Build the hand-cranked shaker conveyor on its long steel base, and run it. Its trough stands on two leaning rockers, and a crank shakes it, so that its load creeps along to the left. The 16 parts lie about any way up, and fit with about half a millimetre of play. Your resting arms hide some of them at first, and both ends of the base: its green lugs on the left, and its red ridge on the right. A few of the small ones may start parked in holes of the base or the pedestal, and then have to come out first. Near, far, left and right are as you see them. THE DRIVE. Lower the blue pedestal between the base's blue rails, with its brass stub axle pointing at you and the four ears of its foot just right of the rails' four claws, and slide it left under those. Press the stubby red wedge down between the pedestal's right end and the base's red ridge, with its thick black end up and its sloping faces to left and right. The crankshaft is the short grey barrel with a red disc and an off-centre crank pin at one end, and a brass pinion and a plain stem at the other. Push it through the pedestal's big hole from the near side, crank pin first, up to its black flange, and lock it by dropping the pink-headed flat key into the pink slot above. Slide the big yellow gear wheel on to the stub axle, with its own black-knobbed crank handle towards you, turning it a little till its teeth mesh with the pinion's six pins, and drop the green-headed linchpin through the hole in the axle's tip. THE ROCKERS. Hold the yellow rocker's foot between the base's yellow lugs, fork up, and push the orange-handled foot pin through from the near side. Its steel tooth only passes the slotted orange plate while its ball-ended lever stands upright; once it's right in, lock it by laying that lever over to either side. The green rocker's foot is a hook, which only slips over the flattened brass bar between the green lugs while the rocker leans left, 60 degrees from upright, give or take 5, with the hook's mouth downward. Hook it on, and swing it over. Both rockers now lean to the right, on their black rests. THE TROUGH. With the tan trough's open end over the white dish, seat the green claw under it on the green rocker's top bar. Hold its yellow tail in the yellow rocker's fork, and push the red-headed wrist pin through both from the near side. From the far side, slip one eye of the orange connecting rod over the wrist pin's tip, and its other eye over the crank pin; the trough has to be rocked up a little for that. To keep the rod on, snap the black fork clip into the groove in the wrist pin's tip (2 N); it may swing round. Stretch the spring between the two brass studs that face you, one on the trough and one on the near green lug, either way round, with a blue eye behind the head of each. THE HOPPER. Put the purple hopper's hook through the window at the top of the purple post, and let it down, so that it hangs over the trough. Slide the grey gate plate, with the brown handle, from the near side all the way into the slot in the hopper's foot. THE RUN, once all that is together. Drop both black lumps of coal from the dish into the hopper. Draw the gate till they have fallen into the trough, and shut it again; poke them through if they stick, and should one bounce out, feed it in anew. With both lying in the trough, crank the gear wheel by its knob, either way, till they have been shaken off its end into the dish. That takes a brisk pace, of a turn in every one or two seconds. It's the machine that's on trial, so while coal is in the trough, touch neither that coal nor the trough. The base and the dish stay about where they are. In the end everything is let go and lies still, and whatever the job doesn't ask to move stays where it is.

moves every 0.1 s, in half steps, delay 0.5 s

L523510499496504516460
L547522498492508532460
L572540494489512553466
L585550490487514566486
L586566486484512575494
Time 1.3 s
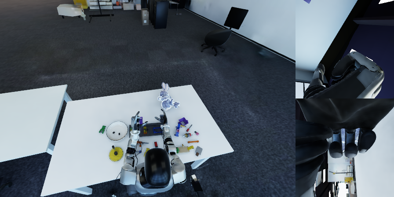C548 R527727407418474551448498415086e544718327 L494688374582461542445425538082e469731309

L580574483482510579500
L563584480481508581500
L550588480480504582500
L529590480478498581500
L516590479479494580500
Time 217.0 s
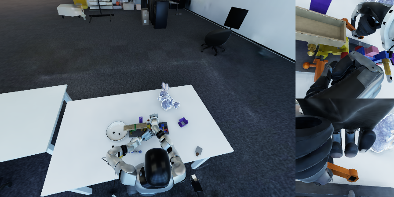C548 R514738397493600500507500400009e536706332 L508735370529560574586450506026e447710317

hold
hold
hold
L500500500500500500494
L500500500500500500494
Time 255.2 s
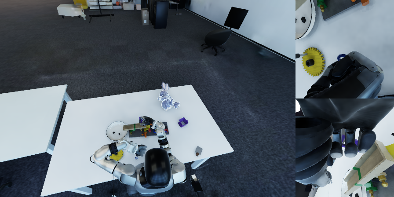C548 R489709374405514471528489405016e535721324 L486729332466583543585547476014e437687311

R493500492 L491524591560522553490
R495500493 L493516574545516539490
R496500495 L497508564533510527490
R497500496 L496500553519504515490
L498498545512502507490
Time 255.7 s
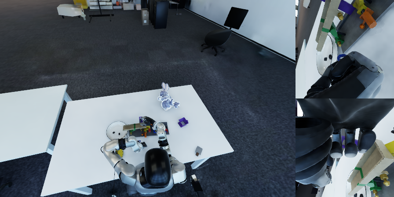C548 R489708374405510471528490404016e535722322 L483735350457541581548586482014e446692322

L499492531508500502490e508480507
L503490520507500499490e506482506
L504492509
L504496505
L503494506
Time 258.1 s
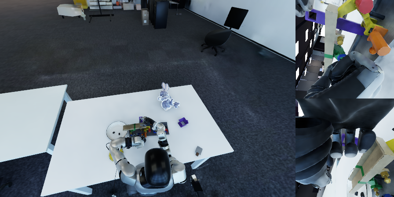C548 R489708373405509471529491405016e535723322 L483737365460514590531595499014e453694326

L499500513e504478505
L498500508e504480505
L496502503
L496502500
hold
hold
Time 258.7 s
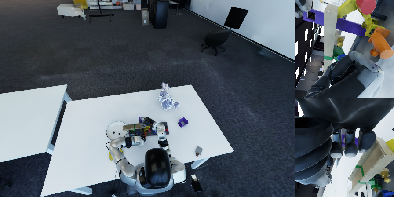C548 R489708373405509471529491405016e535723322 L483737367460515590531595499014e453693327

L497500501
L498500504
L498500504
L499500506
L500500504e505484503
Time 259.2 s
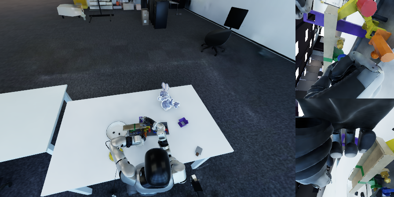C548 R489708373405509471529491405016e535723322 L483737368460514590532595499014e453691327

Le504486502
hold
hold
hold
hold
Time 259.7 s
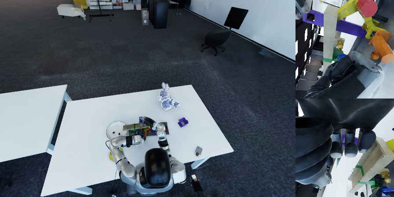C548 R489708373405509471529491405016e535723322 L483737368460515590531595498014e454691327

L504498502498498499490
L506494501496496500490
L512492500
L517490498
L519490499
L520490497
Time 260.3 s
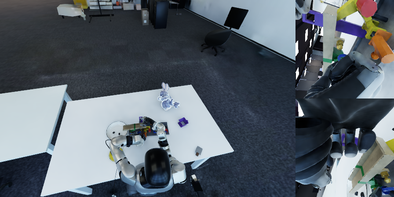C548 R489708373405509471529491405016e535723322 L483737368459515590531595498014e455689328

L514492499
L510496499
L507498499
L507498499
L505498498
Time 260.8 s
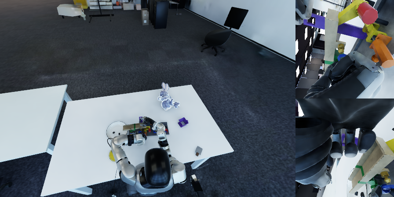C548 R489708373405509471529491405016e535723322 L485736368457516589531595498014e456689329

L505498498
L505498498
L505498498
L503498499
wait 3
L502500501501498498490
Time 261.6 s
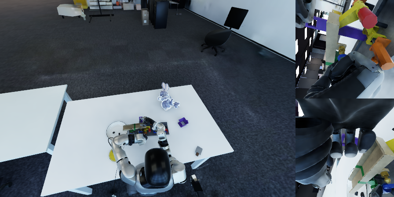C548 R489708373405509471529491405016e535723322 L486736368457516589531595498014e457689329

L502500501503498495490
hold
hold
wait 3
L498500504500496500490
L499500506497494501490
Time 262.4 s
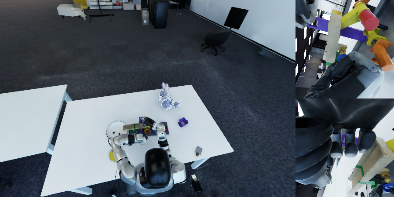C548 R489708373405509471529491405016e535723322 L486735368457516589533595499014e457689329

L499500511493488501490
L499500513491484500490
L499498511494486499490
L500500500500500500490
L500500500500500500490
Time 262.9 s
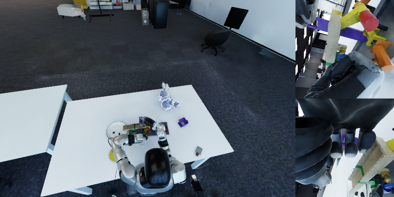C548 R489708373405509471529491405016e535723322 L486736369455517588533594499014e458689329

hold
hold
hold
hold
hold
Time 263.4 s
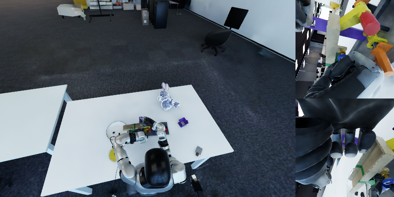C548 R489708373405509471529491405016e535723322 L486735370452520585533594497014e460689330

hold
L499498502
L496498503502498501490
L496498503
L498498504
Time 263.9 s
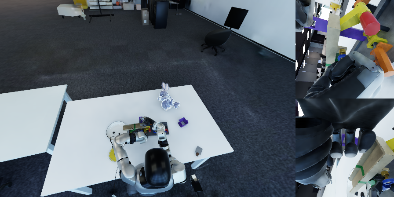C548 R489708373405509471529491405016e535723322 L486735370452520585533594497014e460689330

L498498504
L496498503
L496498503
L498498504
hold
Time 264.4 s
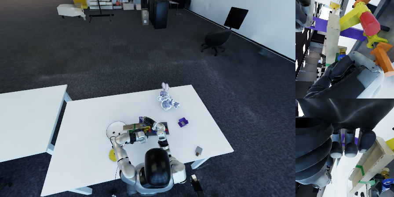C548 R489708373405509471529491405016e535723322 L486735370451520585532595497014e460688330

L496498503
L496498503
hold
hold
L498498504
L498498504
L496498503
hold
L498498504
L499500497503504499490
L500502491504508500490
L501502494504506500490
L502500496
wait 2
L499500497501504498490
L500498496503506495490
L500498496502506496490
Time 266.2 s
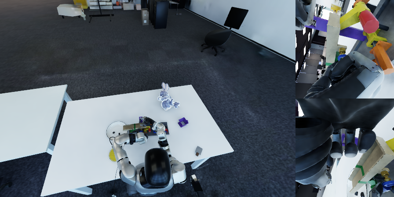C548 R489708373405509471529491405016e535723322 L486735369453518586532595498014e458689330

hold
hold
hold
hold
L500500504498498499490
L499500506496494498490
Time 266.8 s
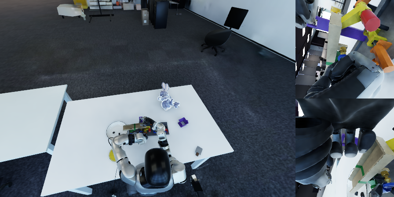C548 R489708373405509471529491405016e535723322 L486735369456518588534594498014e457689329

L499500511494488499490
L499498513492484498490
L500498509492486498490
L499498506496492498490
L500500500500500500490
L500500500500500500490
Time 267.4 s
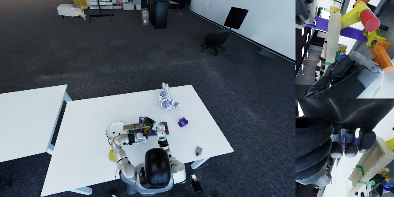C548 R489708373405509471529491405016e535723322 L486736369454520586534594497014e458689329

hold
hold
hold
L499500502500498500490
L500500504499496502490
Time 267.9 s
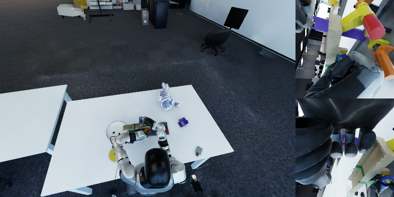C548 R489708373405509471529491405017e535723322 L486735370450522584535594496014e460688330

L500500504497494501490
L499500506497494501490
L498500504
L497500501
L497500501
L496500500
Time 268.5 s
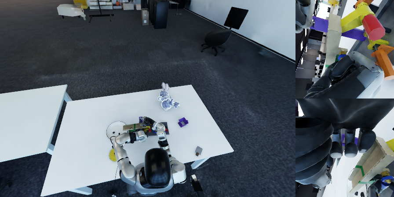C548 R489708373405509471529491405017e535723322 L486735371448523583535594496014e460688330

hold
hold
hold
hold
L497500501501500503514
L497502501501500503513
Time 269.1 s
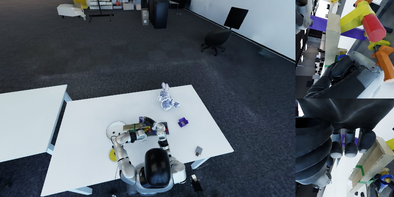C548 R489708373405509471529491405017e535723322 L485736371447523581535594496014e461688330

L497500501499500502510
hold
hold
hold
hold
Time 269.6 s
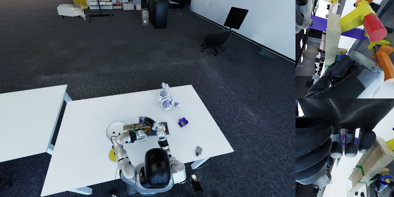C548 R489708373405509471529491405017e535723322 L485735371447522582534594497019e461688330

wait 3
L502502485
L503502470
L506502451
L507502442
L502502442491492484517
L498500446482482470517
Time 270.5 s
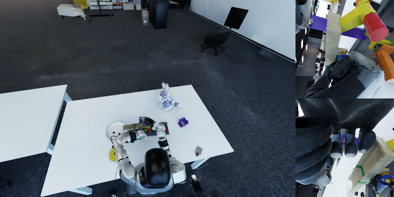C548 R489708373405509471529491405017e535723322 L485735371447522582534594497019e460688330

L506506439469472449510
L519512428460468437500
L534512425454468427500
L545504427455468425500
L550492434455468425500
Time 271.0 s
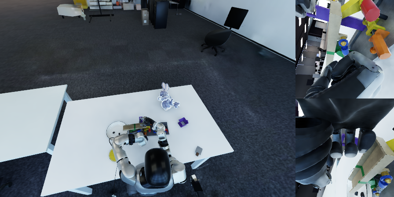C548 R489708373405509471529491405017e535723322 L484735361444528578540592495032e456689328

L551482437457466424500
L550470447460464423500
L550460455460464423500
L546446466463462422500
L542440473465460423500
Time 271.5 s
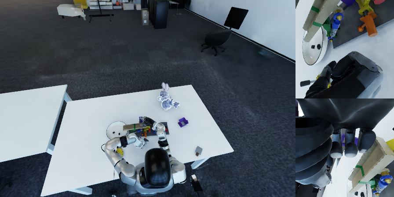C548 R489708373405509471529491405017e535723322 L489737347453575547580559487033e445690321

L533430486469456424500e470506447
L526424494469456424500e473502446
L512418507474452424500
L503414515477450426500
L490416526478446428500
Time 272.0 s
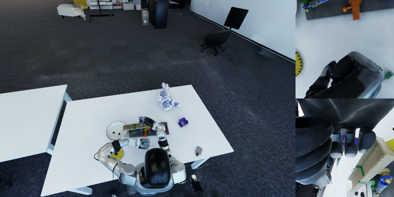C548 R489708373405509471529491405017e535723322 L497728338498599510600501508033e436691310

L480416532480444429500
L464424540480440432500
L454430543481436435500
L437444548483432440500
L427454549483428445500
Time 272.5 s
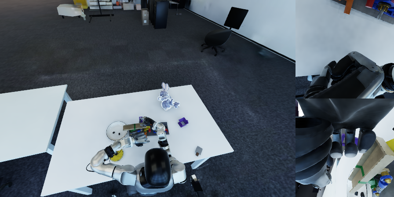C548 R489708373405509471529491405017e535723322 L497714340543590501581461544034e432688299

L415476547480424453500
L405492544478420456500
L394522531473416467500
L387542522472414473500
L384568500465414485500
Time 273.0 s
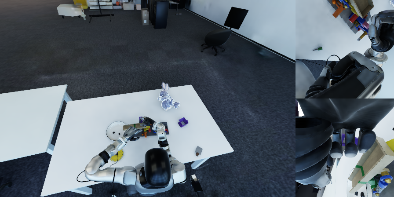C548 R489708373405509471529491405017e535723322 L486700350574564521527443578034e432677288

L382584483463414493500
L384598454457418504500
L388606434456422510500
L398606412454428513500
L407602399454432513500
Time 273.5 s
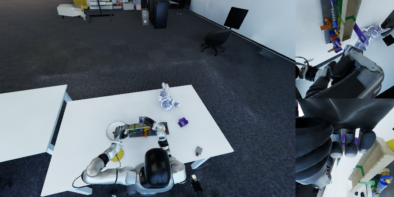C548 R489708373405509471529491405017e535723322 L464702356564553556464456583034e435669284

L429596392462440502500
L445592392471444491500
L477582417487456477500
L503570440498466467500
L521554466505478466500
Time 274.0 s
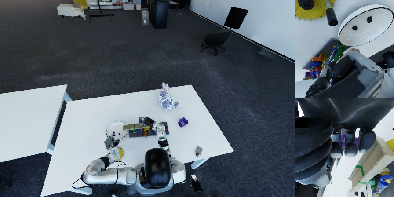C548 R489708373405509471529491405017e535723322 L442722344526573564424474560034e436669284

L522540480507484472500
L515526485502492483500
L505514487499496493500
L499508486
L499508486
